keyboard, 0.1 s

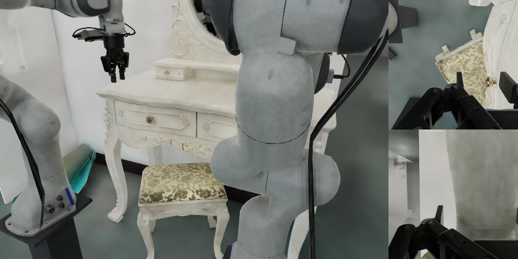R 387 140 964, 37 23 90, -92 0 38, 88. L -297 253 1052, -1 100 -1, 39 1 92, 50. Camera 1098, 0 41 91, 100 0 0

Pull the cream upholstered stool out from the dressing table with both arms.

R> a7 r1 s14 k1 j1 L> d5 f20 s10 k2 q4 j1 x41
